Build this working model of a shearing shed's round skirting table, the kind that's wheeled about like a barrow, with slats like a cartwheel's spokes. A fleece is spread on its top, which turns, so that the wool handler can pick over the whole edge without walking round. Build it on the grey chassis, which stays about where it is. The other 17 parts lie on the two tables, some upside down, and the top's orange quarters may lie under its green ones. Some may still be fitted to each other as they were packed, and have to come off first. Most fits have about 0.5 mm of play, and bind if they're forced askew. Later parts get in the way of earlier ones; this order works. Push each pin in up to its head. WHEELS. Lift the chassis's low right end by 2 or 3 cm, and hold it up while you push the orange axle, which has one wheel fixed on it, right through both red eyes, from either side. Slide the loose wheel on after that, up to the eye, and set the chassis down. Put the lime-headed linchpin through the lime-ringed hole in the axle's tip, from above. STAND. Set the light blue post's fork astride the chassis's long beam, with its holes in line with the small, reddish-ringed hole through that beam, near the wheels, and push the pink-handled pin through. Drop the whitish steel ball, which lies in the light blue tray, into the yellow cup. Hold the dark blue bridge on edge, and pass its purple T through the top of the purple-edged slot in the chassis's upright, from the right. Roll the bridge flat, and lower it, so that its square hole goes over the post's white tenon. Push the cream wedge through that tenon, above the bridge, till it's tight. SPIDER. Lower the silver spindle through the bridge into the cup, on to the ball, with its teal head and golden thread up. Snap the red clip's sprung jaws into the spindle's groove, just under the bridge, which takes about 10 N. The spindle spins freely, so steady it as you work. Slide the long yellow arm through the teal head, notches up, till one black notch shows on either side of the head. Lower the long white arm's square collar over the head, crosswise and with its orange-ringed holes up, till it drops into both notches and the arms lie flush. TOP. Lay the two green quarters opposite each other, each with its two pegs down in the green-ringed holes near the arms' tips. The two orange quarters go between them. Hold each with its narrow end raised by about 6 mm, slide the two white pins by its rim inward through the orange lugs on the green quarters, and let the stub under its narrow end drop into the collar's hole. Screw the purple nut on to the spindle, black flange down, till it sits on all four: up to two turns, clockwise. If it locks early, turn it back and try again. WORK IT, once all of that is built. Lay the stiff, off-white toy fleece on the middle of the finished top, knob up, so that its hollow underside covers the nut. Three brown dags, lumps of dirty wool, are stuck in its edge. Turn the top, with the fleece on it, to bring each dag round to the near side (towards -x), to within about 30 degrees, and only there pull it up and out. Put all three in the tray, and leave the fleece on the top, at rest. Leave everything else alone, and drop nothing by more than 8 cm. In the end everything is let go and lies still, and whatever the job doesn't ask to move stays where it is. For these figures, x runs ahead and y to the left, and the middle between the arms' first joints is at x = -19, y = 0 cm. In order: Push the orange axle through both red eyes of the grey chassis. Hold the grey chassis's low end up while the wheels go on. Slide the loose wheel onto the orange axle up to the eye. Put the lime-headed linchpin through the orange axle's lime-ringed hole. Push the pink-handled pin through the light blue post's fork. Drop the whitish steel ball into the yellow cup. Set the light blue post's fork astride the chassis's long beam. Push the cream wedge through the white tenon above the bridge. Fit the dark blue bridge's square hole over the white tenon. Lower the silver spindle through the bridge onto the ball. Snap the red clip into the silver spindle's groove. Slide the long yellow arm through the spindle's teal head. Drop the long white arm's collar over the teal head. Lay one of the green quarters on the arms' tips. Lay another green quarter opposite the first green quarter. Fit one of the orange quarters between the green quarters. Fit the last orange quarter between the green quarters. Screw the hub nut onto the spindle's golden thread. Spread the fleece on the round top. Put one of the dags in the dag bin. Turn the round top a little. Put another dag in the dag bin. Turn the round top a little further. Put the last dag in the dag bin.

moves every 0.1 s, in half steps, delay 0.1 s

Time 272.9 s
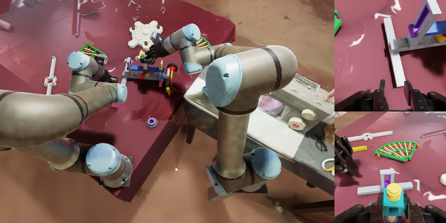C563 R467701431427565519524499597033 L423723408517591538596493472033

L336524407520480495500
L345520393522478497500
L361514380522478501500
L380508373522478505500
L398502368522480507500
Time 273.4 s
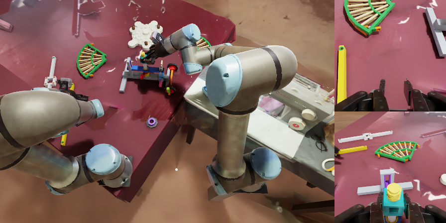C563 R467701431427565519524499597033 L388728385512583554599494488033

L416498371521480509500
L435494378519482511500
L453492389517482513500
L466492402515486511500
L477492421511488509500
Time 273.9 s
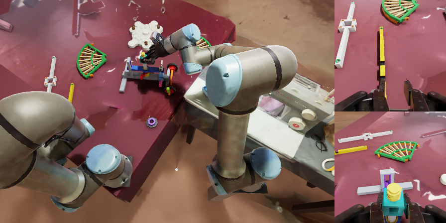C563 R467701431427565519524499597033 L372727358496574567600503502033

L487492443508492508500
L494496466504494506500
L499498484
hold
hold
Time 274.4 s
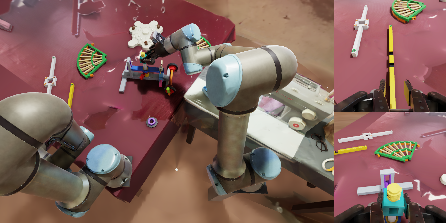C563 R467701431427565519524499597033 L370726348489570570599507508033

hold
hold
L498506506
L497512512502500498500
L495520520
L495522522502500496500
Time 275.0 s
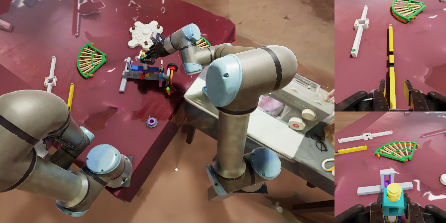C563 R467701431427565519524499597033 L369727349490570570599507508033

L495522524500500496500
L493522522500498494500
L495514516
L497516516
L497518518500500498500
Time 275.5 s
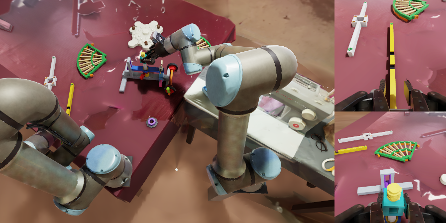C563 R467701431427565519524499597033 L368731353491570571600504509033

L495524524
L493524524502500496500
L495518520
L495520520502500496500
L497518522
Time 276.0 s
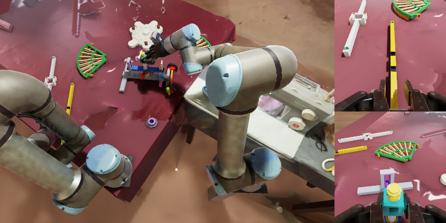C563 R467701431427565519524499597033 L368736358493570571600501509033

L495524524
L499516516
L499516514
L499516516
L497516516
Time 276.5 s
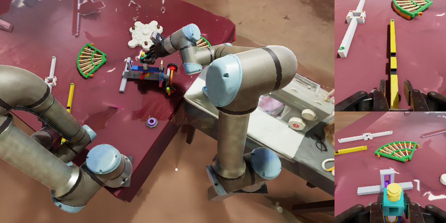C563 R467701431427565519524499597033 L367740362493570571600501509033

L499508510
L498502504500500498466
L500500502500500498466
L500500502500500498468
L500498502500500500483
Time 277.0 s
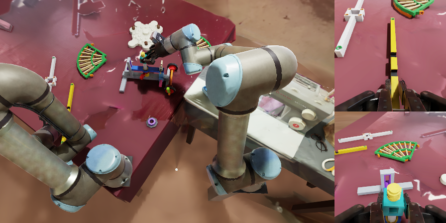C563 R467701431427565519524499597033 L367742363494570571600500509015

L500500500500500500487
L500500500500500500487
L500500500500500500487
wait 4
L500496500
L500492500
L500482500
L500474500
L500468500
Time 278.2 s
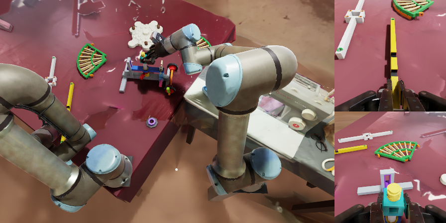C563 R467701431427565519524499597033 L367740364494570571600500509013

L500466500
L500466500
L500466500
L500466500
L500470500
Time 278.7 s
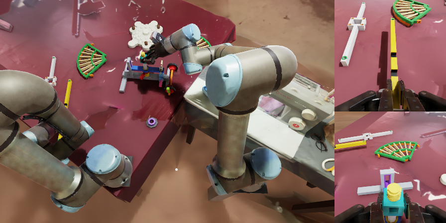C563 R467701431427565519524499597033 L367732364494570571600500509013

L498472500
L498472500
L498480502
L500490502
L500500500
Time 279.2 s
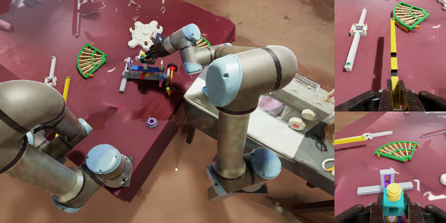C563 R467701431427565519524499597033 L367726364494570571600500509013

hold
hold
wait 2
L498500502
L494500508500496496490
L487498519499494490490
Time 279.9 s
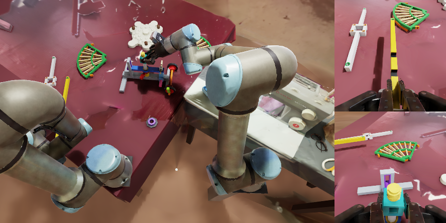C563 R467701431427565519524499597033 L367726364494570571600500509013

L480498529499490484490
L474494540497486478490
L473492548496482472490
L467486556496480468490
L466482562496478466490
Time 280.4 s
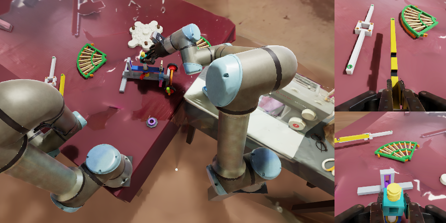C563 R467701431427565519524499597033 L362725371498572569597485519013

L464476568494474462490
L464470574492470458490
L465458578489468457490
L467450580489466455490
L471440582487464453490
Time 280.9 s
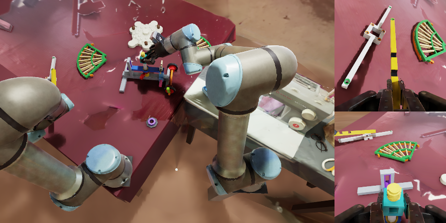C563 R467701431427565519524499597033 L354719387506576565581458541013

L475432582485462451490
L481424579483462451490
L484414575481460451490
L492406573479458451490
L498398568477458451490
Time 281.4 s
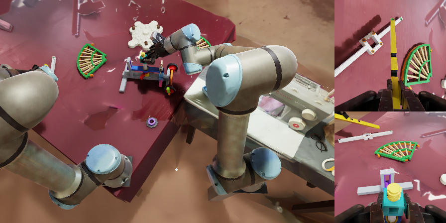C563 R467701431427565519524499597033 L349703404517579558545441567013

L506392562477458453490
L511388553475458455490
L519386545475456457490
L524384537474458459490
L530384528474458461490
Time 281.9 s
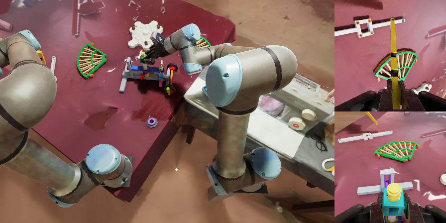C563 R467701431427565519524499597033 L351677417529582550493450586013

L533386522472462464490
L537390516472462466490
L539394510474464467490
L540402504474466471490
L538408498477470475490
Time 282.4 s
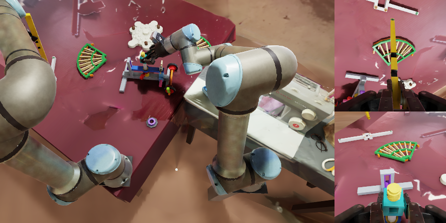C563 R467701431427565519524499597033 L358655420537583542460473588012

L538416494479474479490
L534428492481476481490
L532438492483480483490
L524448493487484487490
L518464495489488491490
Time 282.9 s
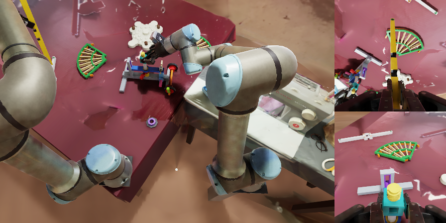C563 R467701431427565519524499597033 L366638419542583537441494581012

L512478497494492494490
L508488500
L502498500
hold
hold
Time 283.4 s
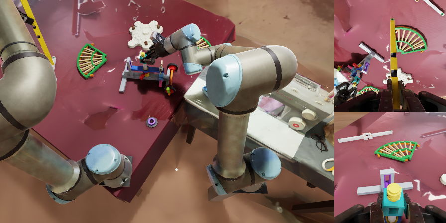C563 R467701431427565519524499597033 L367634418543583535437500578012

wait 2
L502504504498496498490
L504510508494492494490
L507518512487488491490
L507526516483484487490
L509530521481478485490
L512536525477474483490
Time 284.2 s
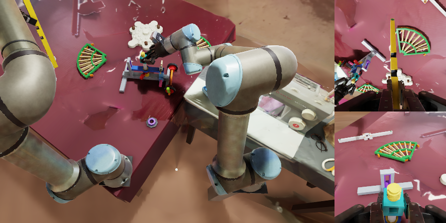C563 R467701431427565519524499597033 L369637421545583533431509572012

L516542527473472482490
L516548529469470480490
L518548531467466480490
L520552533465464480490
L524556533461462478490
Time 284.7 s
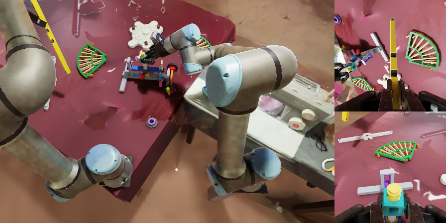C563 R467701431427565519524499597033 L372646427550582526420534549012

L526560533459460478490
L528562532455458479490
L528562532453458481490
L530566532451456481490
L532566532449456483490
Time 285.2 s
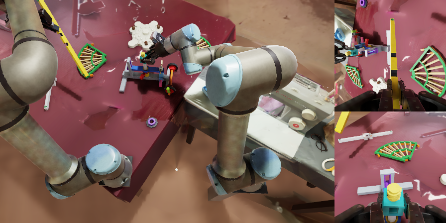C563 R467701431427565519524499597033 L378659434557581515418557507012

L534568532449456485490
L536568530447458485490
L536566528447458487490
L535566524447458489490
L535564522449460491490
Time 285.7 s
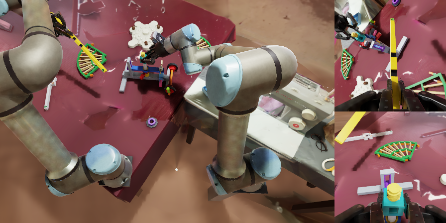C563 R467701431427565519524499597033 L386673441563578504431558457012

L535562520449460493490
L535562520449462493490
L533558518452464495490
L533556516454468497490
L531552512458472498490
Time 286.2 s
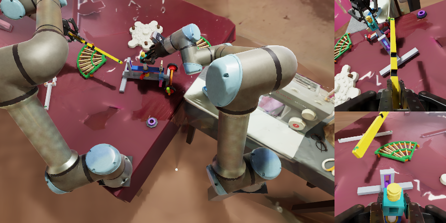C563 R467701431427565519524499597033 L394686445567574494452537420012

L529548510460474498490
L525542509464476500490
L523538509468478500490
L520532507474482502490
L514526505480486499490
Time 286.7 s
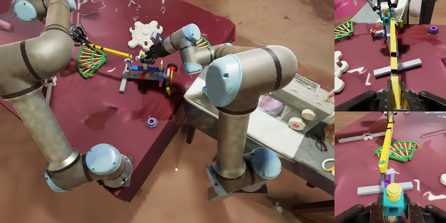C563 R467701431427565519524499597033 L400696447569571486469512405012

L512520501484490501490
L506516500490494499490
L504508500
L500506500
L500504500
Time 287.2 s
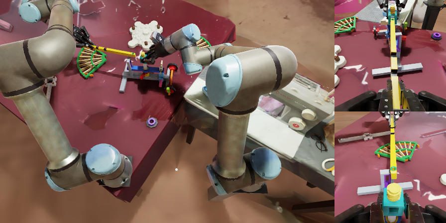C563 R467701431427565519524499597033 L402698448570569484475503403012

L498504500
hold
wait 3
L504502498498500500490
L508504498
L510506495496500502490
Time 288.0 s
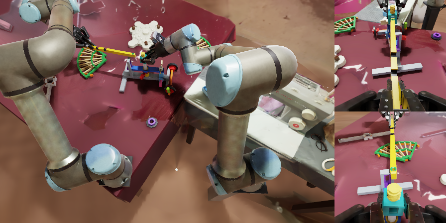C563 R467701431427565519524499597033 L402699448571569484475503403012

L512506495496500502490
L512502495496500500490
L512502497496500500490
L510502497
L508502498
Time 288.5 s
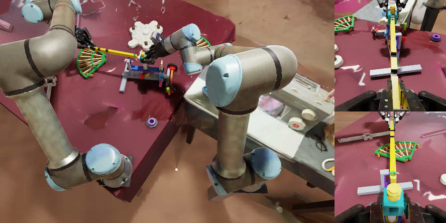C563 R467701431427565519524499597033 L404700447570569482475500403012

L506502498498500500490
L508500498
L508500498496500500490
L508502498
L506500500
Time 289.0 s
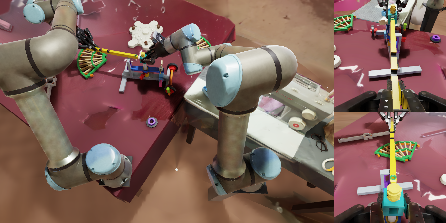C563 R467701431427565519524499597033 L405701447570569481476498403012

L506502500
L506502498
L508502498498500500490
L508500498
L506498500
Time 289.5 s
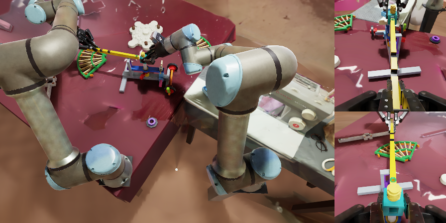C563 R467701431427565519524499597033 L406701446570569480475497403012

L504498500
L506498498
L508498498
L506498498
hold
hold
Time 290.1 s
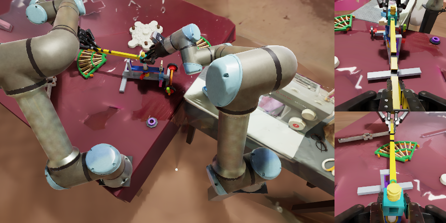C563 R467701431427565519524499597033 L407701446570569480475497403012

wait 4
L502500500
L504498500
L508498498
L508498498
L508500498
L506500500
L506500498
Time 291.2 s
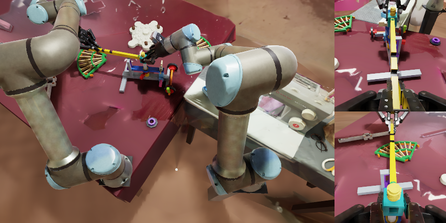C563 R467701431427565519524499597033 L409701446570569480475497403012

L506500498
L508500498
L510500497
L514500497
L516500497
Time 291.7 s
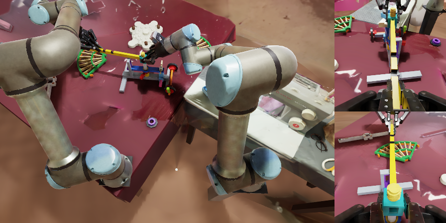C563 R467701431427565519524499597033 L411701445570569480476497403012

L520500497
L520500495
L522498495
L522498495
L528498492
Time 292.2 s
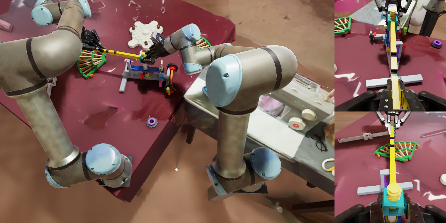C563 R467701431427565519524499597033 L415701444570569480476497403012

L532500492
L528500492
L526500494
L526500492
L532498492
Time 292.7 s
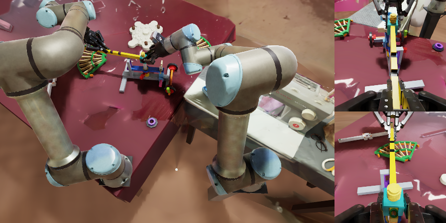C563 R467701431427565519524499597033 L421701443570569480476497403012

L522498495
L524498495
L530500494
L538500492
L528500492
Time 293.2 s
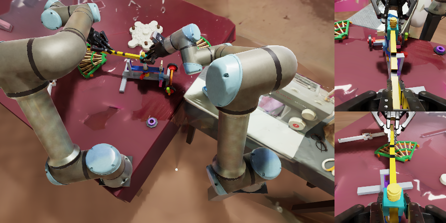C563 R467701431427565519524499597033 L427701441570569480476497403012

L526498492
L528498492
L534500492
L530500494
L528500494
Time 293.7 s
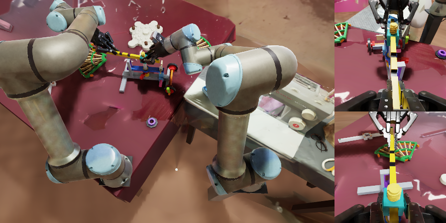C563 R467701431427565519524499597033 L434700439570569480476497403012

L528498494
L536498492
L526498492
L530500492
L530500492
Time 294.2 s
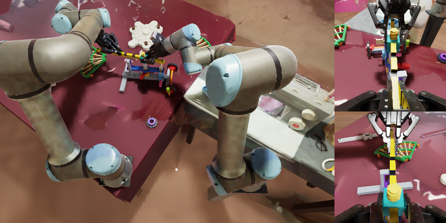C563 R467701431427565519524499597033 L440700438570569480476497403013

L536500492
L528498492
L526498494
L524498495
L530498494
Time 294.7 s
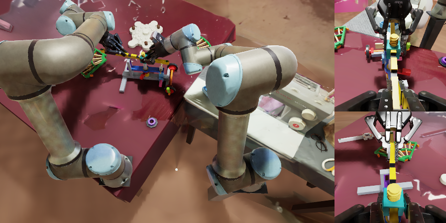C563 R467701431427565519524499597033 L446700437570569480476497403013

L524500495
L522500495
L512500497
L512500497
L512500497
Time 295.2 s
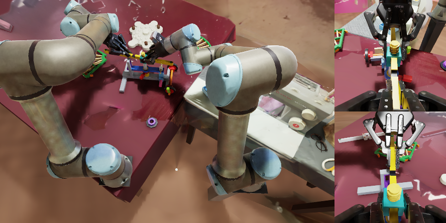C563 R467701431427565519524499597033 L450700435570569480475497403013

L514500497
L516498497
L514498497
L514498497
L514498497
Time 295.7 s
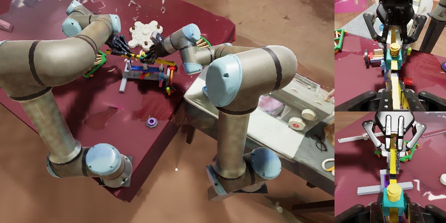C563 R467701431427565519524499597033 L452700435570569480476497403012

L512498497
L512498497
L510498497
L510498497
L510498499
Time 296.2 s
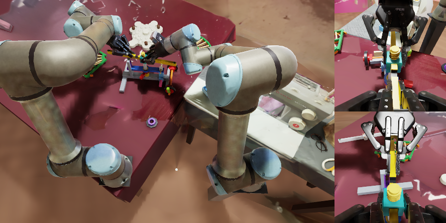C563 R467701431427565519524499597033 L454700434570569480476497403012

L510498499
L510498499
L508498498
L508498498
L508498498
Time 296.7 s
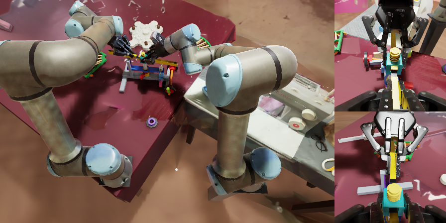C563 R467701431427565519524499597033 L455700434570569480476497403012

L508498500
L508498500
L510498499
L508498500
L508498500
